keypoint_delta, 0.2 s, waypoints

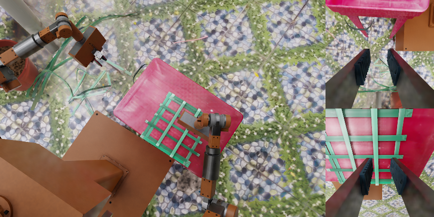R 153 1057 125, 0 100 0, 85 0 -53, 28. L -281 1049 457, 29 94 -18, -53 1 -85, 27. Camera 1164, 2 98 21, 100 -2 0

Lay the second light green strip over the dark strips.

R525475466500500500500500499 L500500500497500496502500504
